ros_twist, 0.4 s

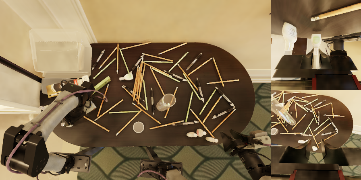R 202 -472 169, 87 24 -44, 27 -96 -1, 37. L 189 250 77, -37 41 -83, -71 -70 -3, 16. Camera 195 -85 822, 24 2 -97, 8 -100 0

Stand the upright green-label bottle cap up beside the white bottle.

right_twist: {linear: {x: 0.000, y: 0.000, z: 0.000}, angular: {x: 0.00, y: 0.00, z: 0.00}}
right_gripper: {position: 0.037}
left_twist: {linear: {x: 0.000, y: 0.001, z: -0.017}, angular: {x: 0.03, y: 0.10, z: 0.00}}
left_gripper: {position: 0.000}
